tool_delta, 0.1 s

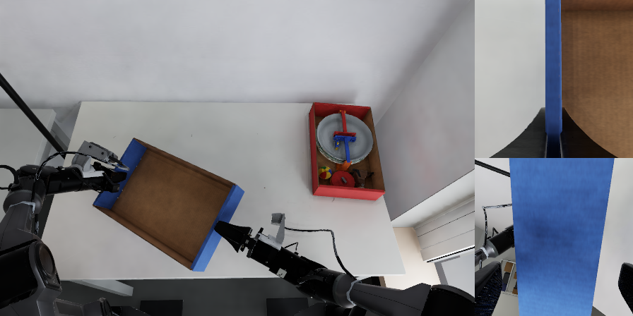R -6 664 186, -89 0 47, 12 97 23, 93. L -289 737 346, 51 74 44, 82 -26 -51, 9. Camera 850, 3 87 48, 100 -3 0

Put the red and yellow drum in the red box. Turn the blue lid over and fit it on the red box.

R501487514508501500501 L498514500493500498491
